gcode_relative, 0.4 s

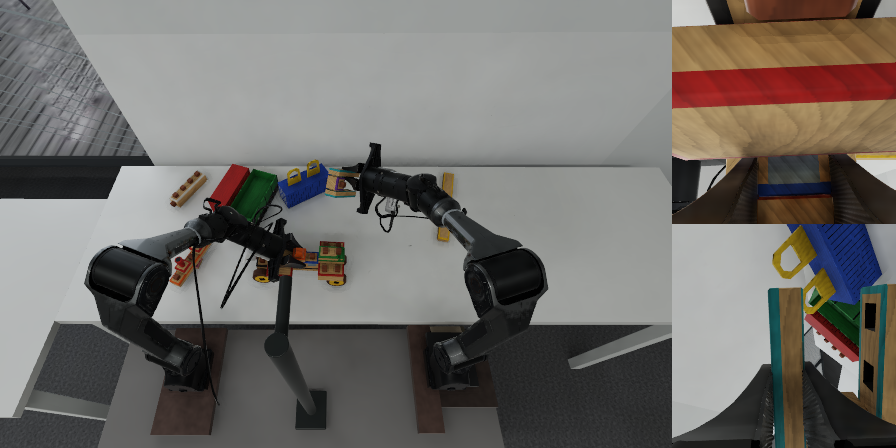R 401 -71 228, 61 65 -44, -69 17 -70, 15. L 238 50 94, -1 -71 -71, 100 -2 0, 31. Camera -175 -37 889, 54 0 -84, 0 -100 0

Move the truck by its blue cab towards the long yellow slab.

T1 G91 G1 X-17.4 Y-45.9 Z21.2 A-2.7 B-3.6 C-1.5 S0.0
T2 G91 G1 X30.6 Y-51.0 Z4.5 A-0.2 B-0.5 C0.6 S0.0
